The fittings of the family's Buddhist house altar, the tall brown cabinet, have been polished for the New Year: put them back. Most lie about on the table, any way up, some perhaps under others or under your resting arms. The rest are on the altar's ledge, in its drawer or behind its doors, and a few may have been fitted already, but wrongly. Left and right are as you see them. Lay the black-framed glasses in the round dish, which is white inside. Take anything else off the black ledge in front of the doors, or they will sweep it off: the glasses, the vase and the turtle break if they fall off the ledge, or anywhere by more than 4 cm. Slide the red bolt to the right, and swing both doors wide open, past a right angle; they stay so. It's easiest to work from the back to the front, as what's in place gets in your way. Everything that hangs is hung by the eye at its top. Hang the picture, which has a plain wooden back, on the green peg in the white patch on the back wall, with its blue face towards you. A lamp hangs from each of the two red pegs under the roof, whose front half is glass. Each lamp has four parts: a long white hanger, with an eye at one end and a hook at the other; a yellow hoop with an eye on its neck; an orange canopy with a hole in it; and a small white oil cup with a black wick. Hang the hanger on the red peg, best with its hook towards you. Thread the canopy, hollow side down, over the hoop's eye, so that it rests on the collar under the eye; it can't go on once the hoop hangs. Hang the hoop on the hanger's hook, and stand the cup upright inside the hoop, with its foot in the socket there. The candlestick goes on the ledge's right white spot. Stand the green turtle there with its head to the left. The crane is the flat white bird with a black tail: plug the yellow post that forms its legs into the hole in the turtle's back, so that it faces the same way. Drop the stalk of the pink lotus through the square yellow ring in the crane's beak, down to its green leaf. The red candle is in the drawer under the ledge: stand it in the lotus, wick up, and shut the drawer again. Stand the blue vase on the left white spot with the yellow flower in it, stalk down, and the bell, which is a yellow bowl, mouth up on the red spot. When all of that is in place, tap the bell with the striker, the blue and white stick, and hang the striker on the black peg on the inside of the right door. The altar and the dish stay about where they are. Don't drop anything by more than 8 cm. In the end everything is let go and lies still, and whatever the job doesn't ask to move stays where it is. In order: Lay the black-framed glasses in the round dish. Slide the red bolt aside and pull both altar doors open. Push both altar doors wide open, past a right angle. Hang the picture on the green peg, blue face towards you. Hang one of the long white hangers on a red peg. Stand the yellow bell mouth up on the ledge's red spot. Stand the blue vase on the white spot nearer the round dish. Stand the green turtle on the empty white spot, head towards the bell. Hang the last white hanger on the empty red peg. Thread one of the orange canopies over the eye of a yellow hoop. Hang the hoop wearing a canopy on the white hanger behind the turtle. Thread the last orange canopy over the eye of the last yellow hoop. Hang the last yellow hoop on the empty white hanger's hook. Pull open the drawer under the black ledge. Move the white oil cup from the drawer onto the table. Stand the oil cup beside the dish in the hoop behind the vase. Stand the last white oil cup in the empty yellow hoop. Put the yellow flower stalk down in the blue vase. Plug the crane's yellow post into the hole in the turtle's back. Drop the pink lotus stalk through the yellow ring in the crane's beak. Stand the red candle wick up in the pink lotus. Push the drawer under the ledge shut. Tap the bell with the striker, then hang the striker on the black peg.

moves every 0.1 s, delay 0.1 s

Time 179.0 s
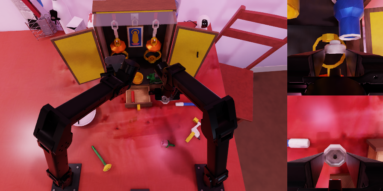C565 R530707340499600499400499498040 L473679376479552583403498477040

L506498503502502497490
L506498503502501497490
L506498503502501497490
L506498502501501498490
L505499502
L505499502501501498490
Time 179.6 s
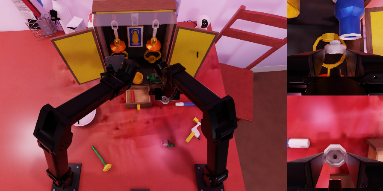C565 R530707340499600499400499498040 L473679376479552583403498477040

L506499503502501498490
L506499503502501498490
R500504500 L506499503502501497490
R500506500 L505499502502501497490
R500507501 L505499502501501498490
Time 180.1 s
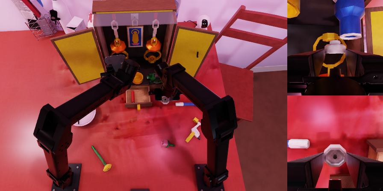C565 R530708340499600499400499498040 L473679376480551583403498477040

R499507502 L505499502
R499509501 L505499502
R500509500 L506498503502501497490
R500510500 L506498503502501497490
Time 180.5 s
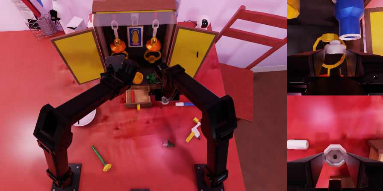C565 R530710340499600500400499498040 L473679376479552583403498477040

R499510501 L506498503502501497490
R499510501 L506498503502501497490
R500509501 L506498503502501497490
R500510500 L505499502
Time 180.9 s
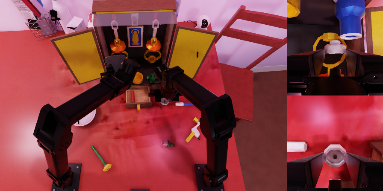C565 R530712340499600499400499498040 L473679377480551584403499477040

R500509500 L503500501
R500500500 L502500501
hold
hold
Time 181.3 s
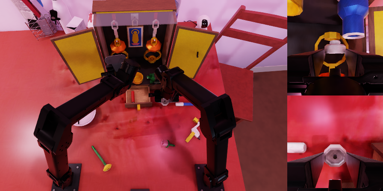C565 R530713340499600500400499498040 L474679377481551584402500478040

hold
L501500503
L501500506
L500500506
L498500507
L498500508
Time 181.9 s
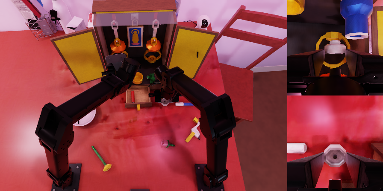C565 R530713340499600499400499498040 L474679379482551584402501478040

L499500507
L499500507
L499500507
L498501506
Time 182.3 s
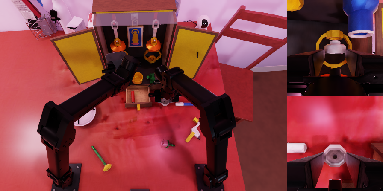C565 R530713340499600499400499498040 L474679381482551584403502478040

L498501506
L498501507
L498501507
L498501507
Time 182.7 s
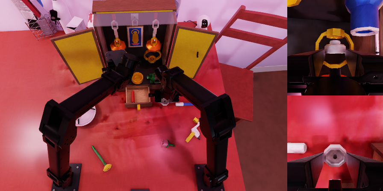C565 R530713340499600499400499498040 L474679384482550584403502478040

L498502507
L498502506
L498502506
L498502507
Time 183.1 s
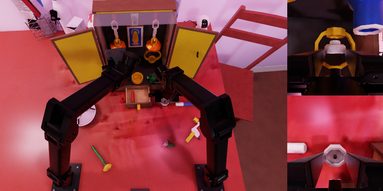C565 R530713340499600499400499498040 L474679386482550584403502478040

L498502506
L498505504
L499507503
L499506503
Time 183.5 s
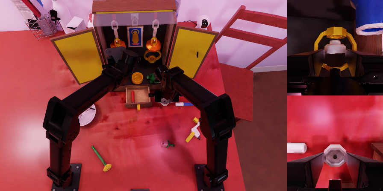C565 R530713340499600499400499498040 L474680388482551584403502478040

L498506502
L499507501
L499507500
L498509500
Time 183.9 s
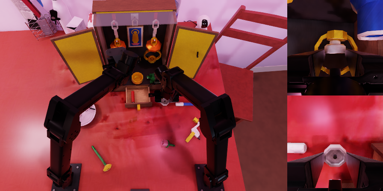C565 R530713340499600499400499498040 L474681389482551584403502478040

L499510500
L499509500
L499506500
L498505500
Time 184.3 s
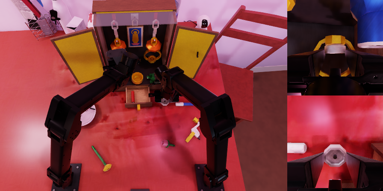C565 R530713340499600499400499498040 L474683389482550584403502478040

L498504500
L498504499
L498505499
L498504499
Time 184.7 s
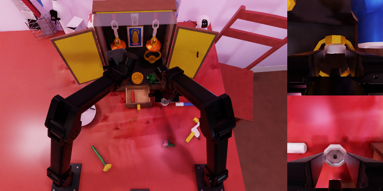C565 R530713340499600499400499498040 L474683389482550585403502478040

L498504499
L498505499
L498505499
L498504499
L498504499
L498505499
L498505499
L498504499
L498504499
L498505499
L498505499
L498504499
L498504499
L498505499
L498505499
L498504499
L498504499
L498505499
L498505499
R500501500500500500524 L499502499499500501514
R500501500500500500524 L499500499499500500510
R500501499500500500520 L499501499499500500508
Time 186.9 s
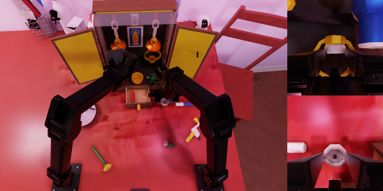C565 R530714341499600500400499498050 L474683389482550585403502478045

R501498497
R502498497
R501498497
R501497497
R501497497
R501484497 L502493488
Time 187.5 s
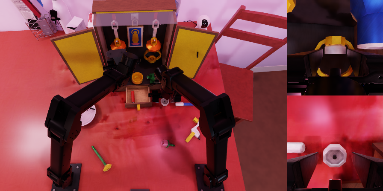C565 R530714341498600500400498498062 L474684388482551584402502478049

R501470497 L504487477
R503456495505498499500 L506483467498504505482
R505450493510497497500 L504485464496508510482
R508459491522495495500 L502493461491516518490
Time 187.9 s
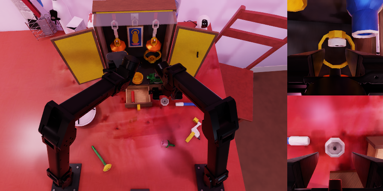C565 R530704341499600504400499497062 L476678380484551584402500482037

R509472490531493494500 L502498459487522524500
R506487496537494495500 L503504455485527526500
R502495504540496498500 L504508452484529525500
R501502504541499501500 L502510450484530524500
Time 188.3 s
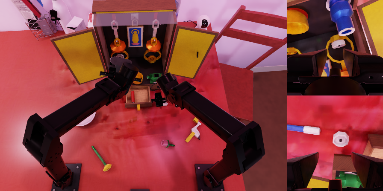C565 R533697337503591540401508489062 L477677364492561579404474511032

R499503503542501504500 L501512449484530523500
R498504501542503508500 L498514447485531523500
R497503498542504511500 L497515445485532522500
R490503501536504512500 L494516444485533520500
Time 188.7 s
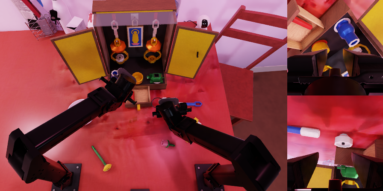C565 R534704334501563578401510493062 L477680345501574567426456551032

R484504505529503511500 L492517444485533519500
R487497506518502509500 L489518444485534518500
R495491504509501506500 L488519443485534517500
R499490502504501503500 L485519442485535516500
